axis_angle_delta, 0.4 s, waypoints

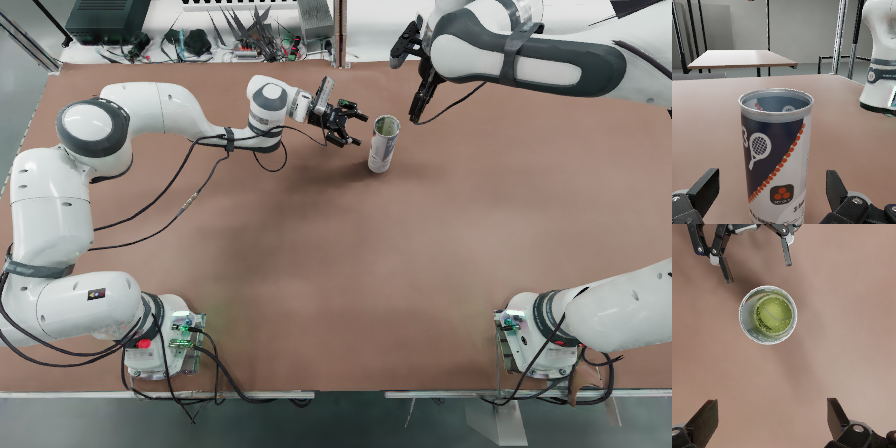R 492 -193 313, 0 1 -100, 88 -48 0, 86. L 534 -60 166, -26 -93 -25, -96 26 2, 85. Camera -54 19 936, 35 1 -94, 0 -100 -1

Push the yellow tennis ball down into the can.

right position: 0.2 0.2 -0.1; rotation: 0.20 0.95 0.25 0.2; gripper: 8.6
left position: 0.1 0.0 0.0; rotation: 0.35 -0.35 0.87 0.2; gripper: 8.6
